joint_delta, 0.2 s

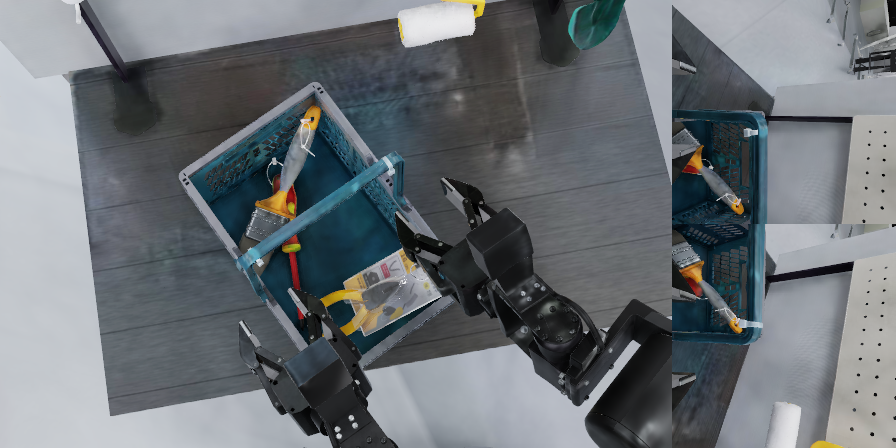R joints 12 -28 22 -130 -27 43 -14, 429 -92 229, 81 36 -47, 41 -91 1, 53. L joints 14 13 -45 -123 26 23 78, 350 85 225, 81 36 -47, 40 -92 0, 53. Camera 242 43 1133, 21 -4 -98, -20 -98 0

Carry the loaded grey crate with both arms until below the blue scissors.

done
